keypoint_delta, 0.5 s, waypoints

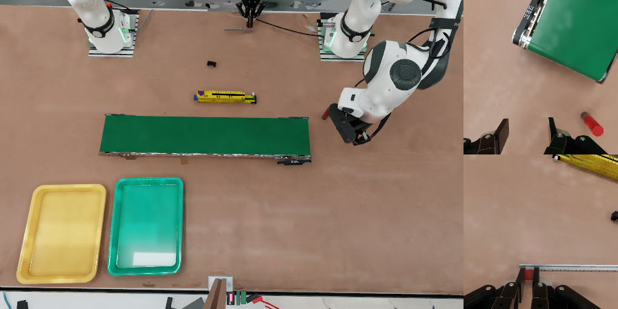R 91 992 948, -1 78 -63, -96 -19 -21, 14. L 394 873 367, 0 100 0, -40 -1 91, 52. Camera 1036, 1 95 32, 100 -1 0

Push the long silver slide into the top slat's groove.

R507477450444521534484514524 L500500500498501504502501496
